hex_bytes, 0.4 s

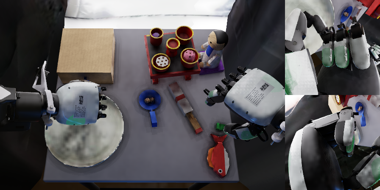R 173 573 215, -69 69 -20, 55 33 -76, 51, tips 36 108 76, 38 32 83, 11 74 12, 24 73 -4, 37 72 -19. L -148 659 269, 2 99 -11, 100 -1 10, 16, tips 50 -95 58, 49 -53 62, 29 -76 1, 46 -71 -7, 57 -73 -27. Camera 702, 0 91 41, 100 0 0

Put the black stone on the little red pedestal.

800800800800800800674800800800800800800800800800800800800800800800938A8E66E7C1814866F16800800800800800800800800800800800800800800800
